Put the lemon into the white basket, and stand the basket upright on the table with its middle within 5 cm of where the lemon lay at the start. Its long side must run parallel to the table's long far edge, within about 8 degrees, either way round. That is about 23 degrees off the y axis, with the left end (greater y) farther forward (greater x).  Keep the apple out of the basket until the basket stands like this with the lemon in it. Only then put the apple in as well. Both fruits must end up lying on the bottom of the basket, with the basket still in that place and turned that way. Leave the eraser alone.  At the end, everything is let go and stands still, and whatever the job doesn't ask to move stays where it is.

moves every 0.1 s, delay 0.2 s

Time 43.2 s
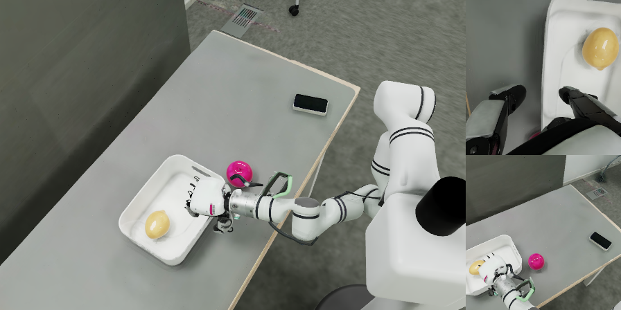C558 R487758366486599509413484547046e591734367

R508490527495494498512e493512530
R509493530495494498516e491512537
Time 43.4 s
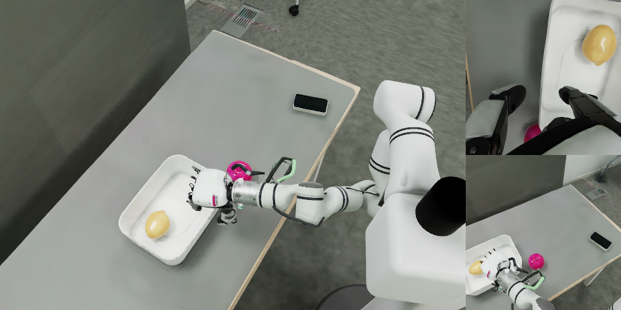C558 R490755370488599507410486542047e590736371

R510494530496493498513
R510496530495493498515
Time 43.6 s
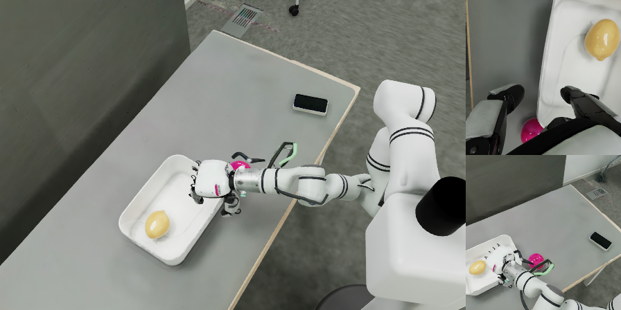C558 R492754375490599503408490538052e589738377

R510497532495493497512
R511497533496492497515
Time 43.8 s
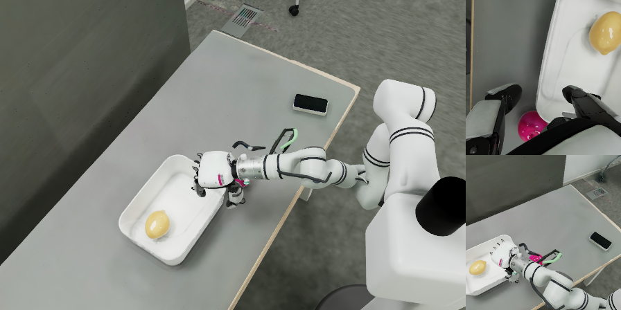C558 R494753380492600499406493532059e588740385

R510496532496492497512
R510496532496493497514
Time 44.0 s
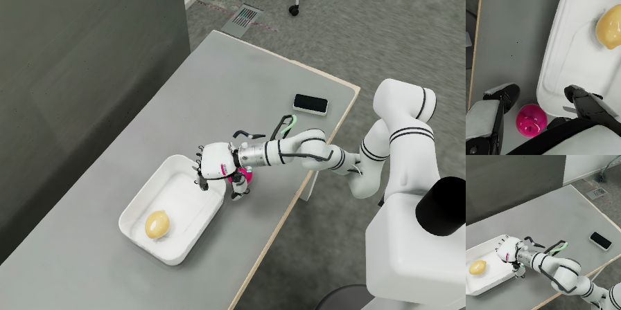C558 R496753386495600496404496526064e586741394

R510497533496493497512
R511498534496492497518
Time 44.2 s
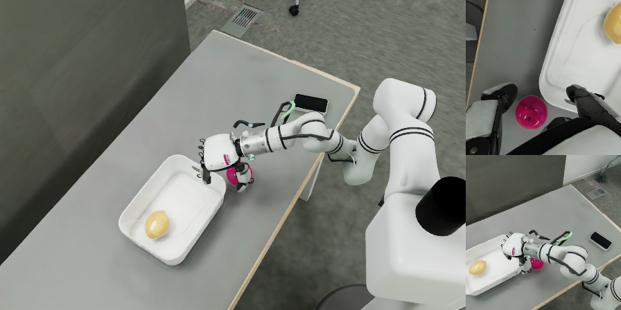C558 R499753392498600493402500520070e586741404

R511499535496492497515
R510501535495492497516
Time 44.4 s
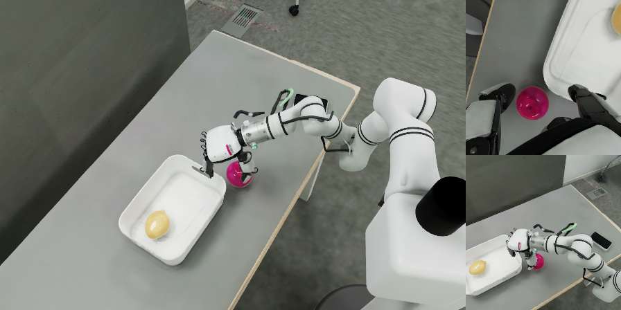C558 R501753398502599490401503513076e587739414

R511503535495492497512
R508507527496495497509e510492519
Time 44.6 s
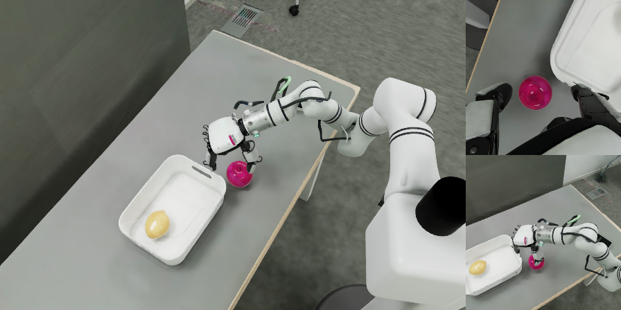C558 R504753404505599487400505506083e589736423

R505509518497498498506e507497507
R503506507498499499505
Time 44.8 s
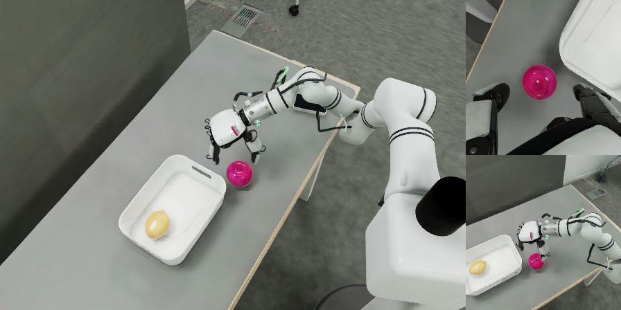C558 R506754411508599486400508499088e592734430

R501502504
hold
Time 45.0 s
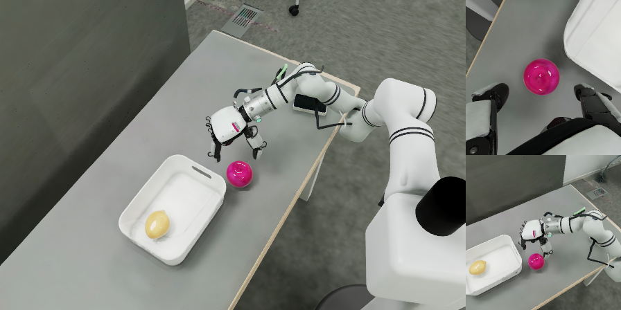C558 R507756413509598484400509497090e593733431

hold
hold
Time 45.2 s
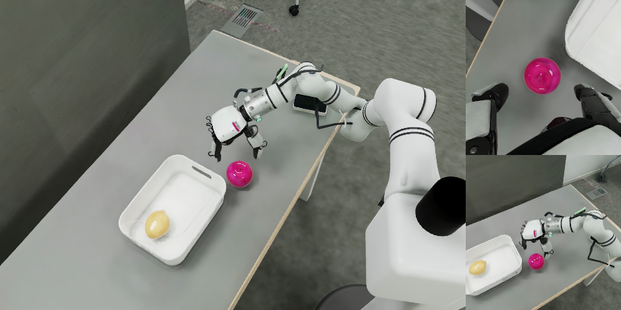C558 R507756414509598484400509498090e594733431

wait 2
R501514498
R502528496
R504539492
R503542491
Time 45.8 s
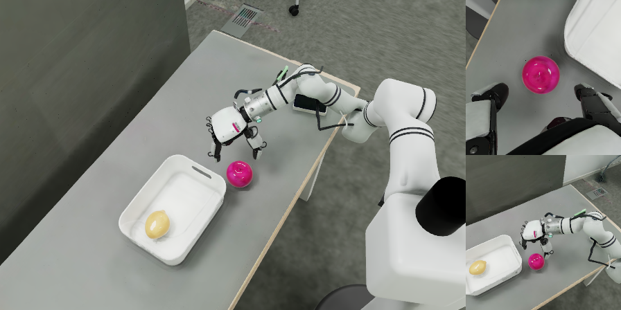C558 R507759414508598485400508498091e595734430

R503533493
R503522494
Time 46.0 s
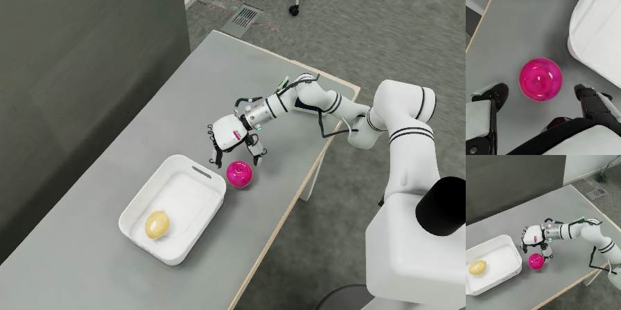C558 R508767413508598485400508498091e599736426

R500509496499500500460
R501503496499500499460
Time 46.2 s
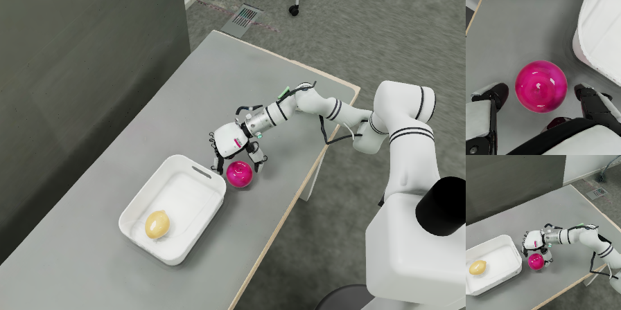C558 R508773412509598484400509498091e601737424

R499500498499500500460
R499500498499500500460
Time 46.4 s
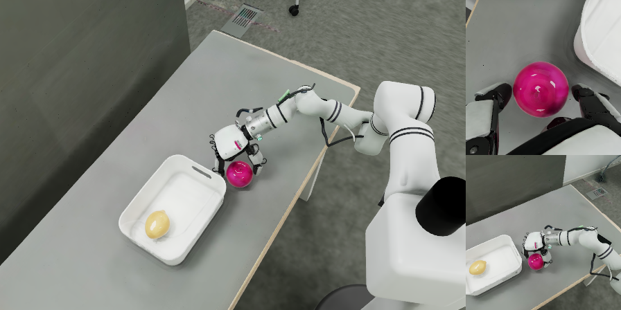C558 R509775411509598484400509498078e602738423

R499500498500500500460
R500500499500500500460
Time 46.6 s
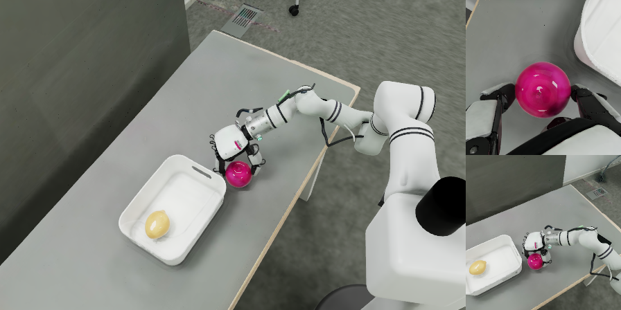C558 R509775411509598483400509498073e602738423

R500488499
R500477499
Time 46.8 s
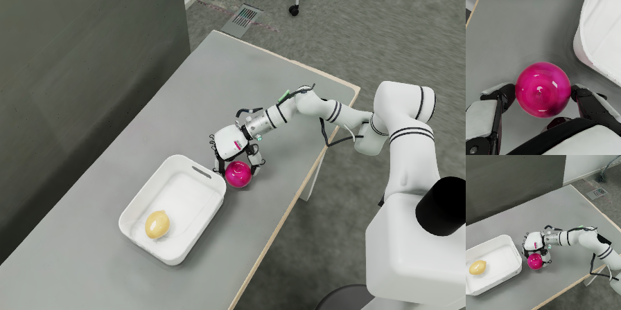C558 R508775411509598483400509498073e601738423

R498468502
R499466502
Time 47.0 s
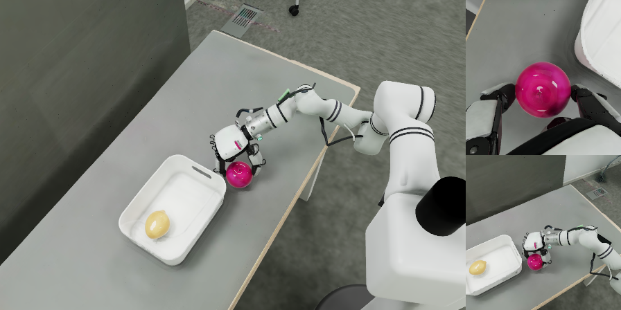C558 R509772410510598482401510498073e601737424

R499478502
R499492502
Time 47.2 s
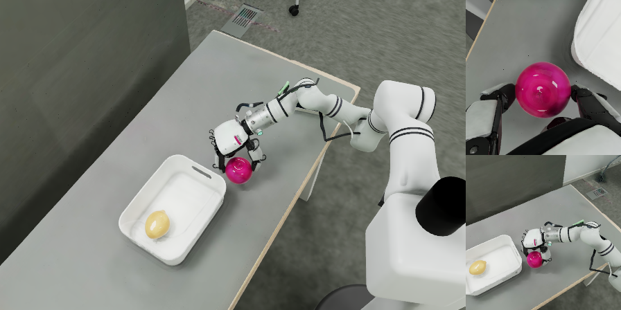C558 R509766410510598482401510498073e599737426

hold
hold
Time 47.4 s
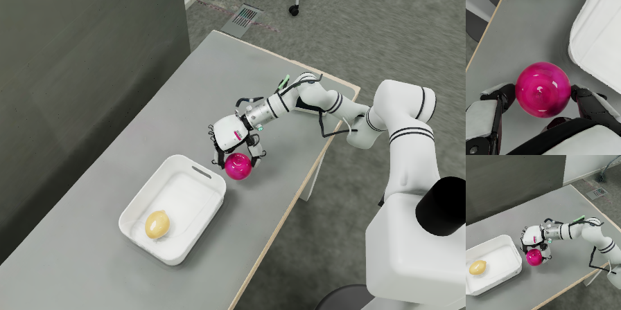C558 R508762410509598483400509498073e597736427

hold
R499488501
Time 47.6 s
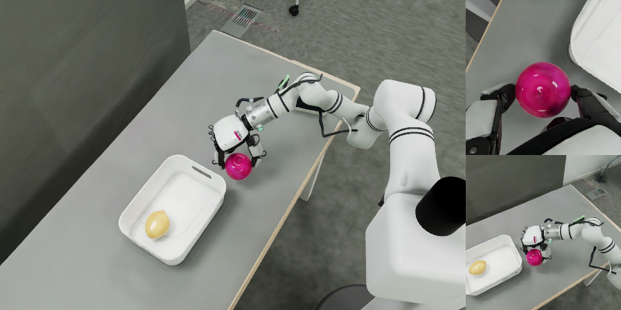C558 R508762411509598483400509498073e597736427

R499477501
R491461497
R485452492
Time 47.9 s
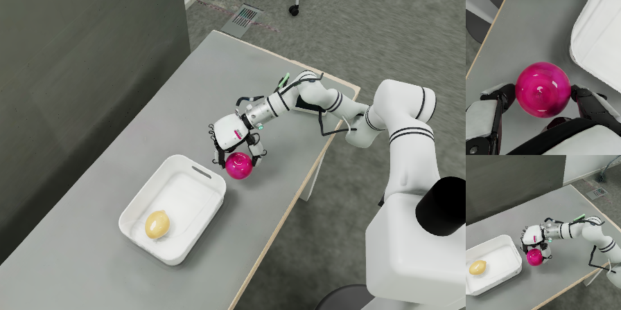C558 R509759410510598482401510498073e595735428

R469464483
R458482477
